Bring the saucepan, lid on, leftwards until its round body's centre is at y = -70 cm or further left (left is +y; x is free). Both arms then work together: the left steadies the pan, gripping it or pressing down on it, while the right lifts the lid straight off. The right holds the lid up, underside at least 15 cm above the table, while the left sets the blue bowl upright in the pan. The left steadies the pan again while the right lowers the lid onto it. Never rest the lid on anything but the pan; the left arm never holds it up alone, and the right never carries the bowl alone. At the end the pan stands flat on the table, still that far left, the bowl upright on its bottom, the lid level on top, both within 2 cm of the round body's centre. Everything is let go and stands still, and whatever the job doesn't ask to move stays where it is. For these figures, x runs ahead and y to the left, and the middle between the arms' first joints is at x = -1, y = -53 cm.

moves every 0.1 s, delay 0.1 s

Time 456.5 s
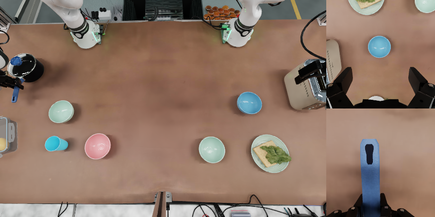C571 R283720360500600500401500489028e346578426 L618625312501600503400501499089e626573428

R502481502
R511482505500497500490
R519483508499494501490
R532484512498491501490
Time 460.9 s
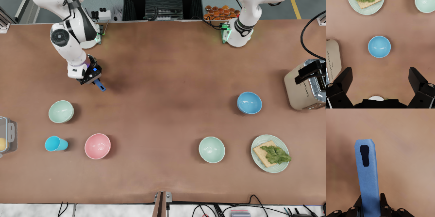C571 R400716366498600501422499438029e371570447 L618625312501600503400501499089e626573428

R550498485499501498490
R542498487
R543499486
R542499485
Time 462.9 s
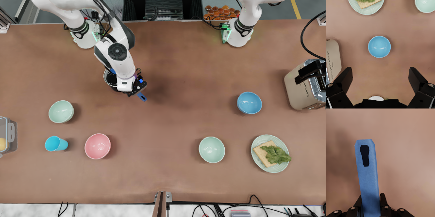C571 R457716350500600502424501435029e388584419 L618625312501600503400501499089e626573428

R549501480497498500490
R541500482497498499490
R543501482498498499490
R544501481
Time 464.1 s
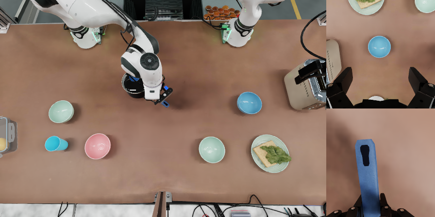C571 R486717340500600503428502431029e401600407 L618625312501600503400501499089e626573428

R514504491497499500490
R512506492497499500490
R511507492496499500490
R512508492496499500490
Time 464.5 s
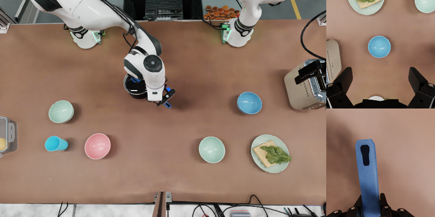C571 R489718339500600504428502430029e403603406 L618625312501600503400501499089e626573428

R511506493496500500490
R510504493496500499490
R509502493496500499490
R508501494496500499490
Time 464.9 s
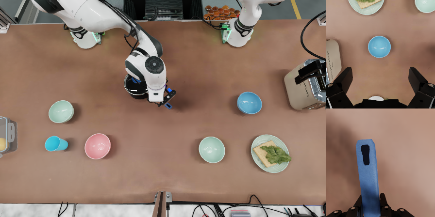C571 R489720339499600503429502430029e404604405 L618625312501600503400501499089e626573428

R508501494496500499490
R508501494496500499490
R508501494496500499490
R508501494496500499490
R508501494496500499490
R507501494497500499540 L500500500500500500471
R505501496498500499540 L500500500500500500471
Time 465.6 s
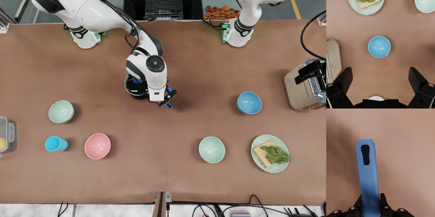C571 R490720338499600501429500430029e405604405 L618625312501600503400501499088e626573428

R503501497499500499540 L500500500500500500472
R499502499501500500540 L500500500500500500487
R496504501501500501538
R495505502502500501525
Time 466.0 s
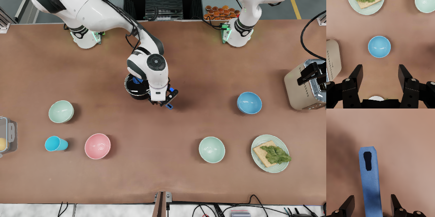C571 R493719336501600499429500430077e405604406 L618625312501600503400501499060e626573428

R494505503502500502512
R494505504
R494505504
R493505504
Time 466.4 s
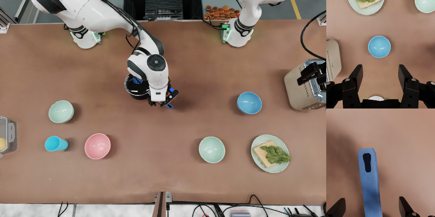C571 R493719336501600499428500430089e405605406 L618625312501600503400501499060e625573428

R493505504
R493504504
R493504504
R493504504
R493495505 L490505501500499500500
R493486505 L480510503500498500500
R493478505 L467517504500496500500
R492472506 L458522506499494500500
R492470508 L455524507499493500500
R491476510 L468517507499495500500
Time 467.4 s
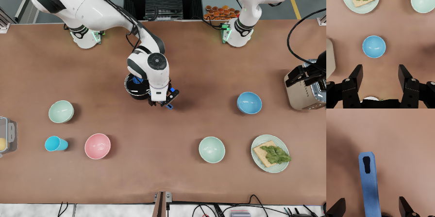C571 R493715335501600498428499431089e405604406 L609629313501600503400501495060e624573429

R490477513 L470516508499494500500
R488478515503501501500 L469515509499493500500
R487476517503502500500 L464518510499492500500
R487481518504502500500 L471514509499494500500
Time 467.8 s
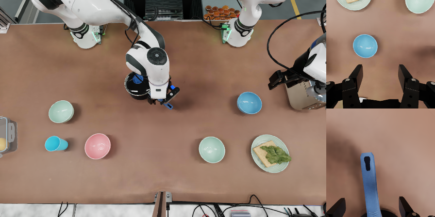C571 R493708334500600497428498431089e404601408 L599635314501600503401501490060e622573429

R483483522504504500500 L469515509499494500500
R480485525505506500500 L468516508499493500500
R477486528505507500500 L463519509499491500500
R479488526505506500500 L471515507499493500500
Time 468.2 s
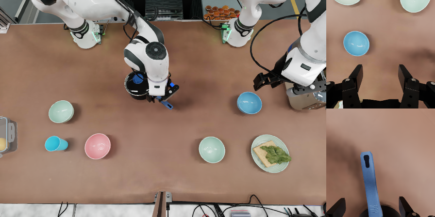C571 R492704335500600496425497434089e403599410 L589640316501600503401501484060e621573429

R478490527505506500500 L469517507499493500500
R477491527505507499500 L467518505499492500500
R476492528506508499500 L462521505499491500500
R479494525505506499500 L470517503499493500500
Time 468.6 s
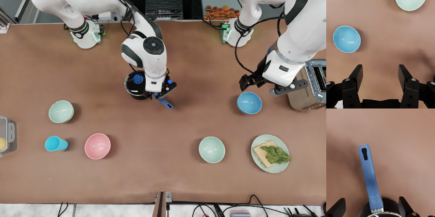C571 R489701338499600496421497438089e401595412 L579644318500600503403501477060e619573429

R479494524505507499500 L469519503499493500500
R479495524504508498500 L468520502499492500500
R478496525504509498500 L463523503499491499500
R480496523504506498500 L472519502499493499500
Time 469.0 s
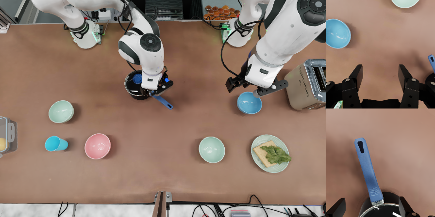C571 R486700341498600497417497445089e399592415 L567651320499600502405500469060e617574428

R480496523504507498500 L470520502499493499500
R480495523504507498500 L470521501499492499500
R478495524504509498500 L466524502498490498500
R480496521504507498500 L474519501498493498500
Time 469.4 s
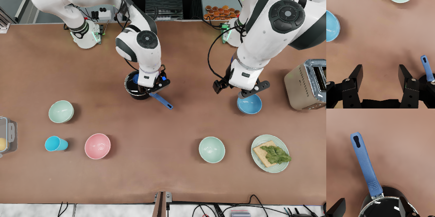C571 R484699344498600497413497450089e397589417 L557656322499600503408500461060e614575425

R480496522503507498500 L472521501498493498500
R479496522503507498500 L471522501498492498500
R478496523504509498500 L466525501498490498500
R480496521504507498500 L474520500499493498500
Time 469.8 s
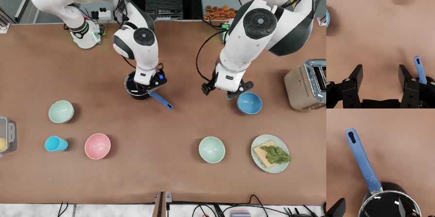C571 R481699346498600497411497455089e396587419 L549662323499600502410500455060e612576423

R480495521503507498500 L472521500499493498500
R480495522503508498500 L470522499498492499500
R479495524503509498500 L465524498498491499500
R480496522504507498500 L472518497498493499500
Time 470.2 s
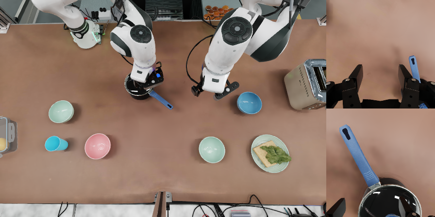C571 R479698348499600497408498461089e394585421 L540669325499600502414500449060e609578420

R480496522503507498500 L471520497499494498500
R479496522503508498500 L468521496498493498500
R478496523503509498500 L463524495498492499500
R480496521503507499500 L470519495498494499500
